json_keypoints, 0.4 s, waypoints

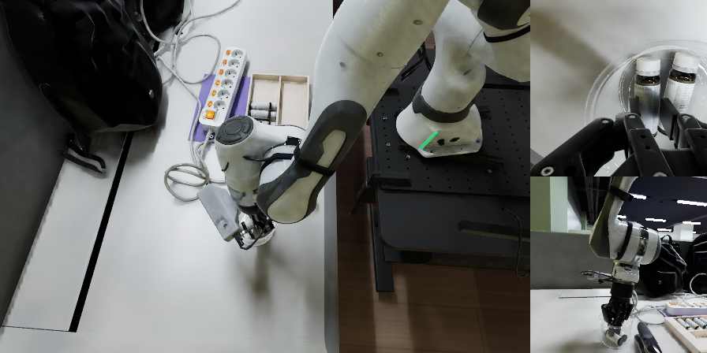R 423 298 36, -12 16 -98, 56 -80 -20, 25. Camera 383 585 875, 4 -45 -89, -100 -7 -1
{"arm": {"points": [437.4, 278.8, 153.8, 410.0, 316.2, 40.9, 435.3, 280.2, 31.7]}}

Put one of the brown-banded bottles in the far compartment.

{"arm": {"points": [440.7, 281.7, 145.5, 412.8, 320.4, 33.1, 438.5, 284.9, 23.5]}}
